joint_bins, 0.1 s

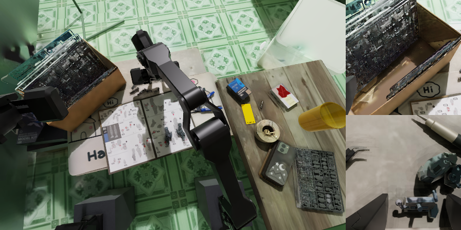R joints 23 145 125 -52 5 16, 524 -31 11, 32 3 -95, 9 -100 0, 43. L joints 0 71 74 -45 -1 -1, 352 230 280, 75 2 -66, 2 -100 0, 86. Camera 177 -56 584, 29 -4 -96, -13 -99 0

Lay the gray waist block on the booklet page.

128 128 128 128 128 128 48 128 128 128 128 128 128 255
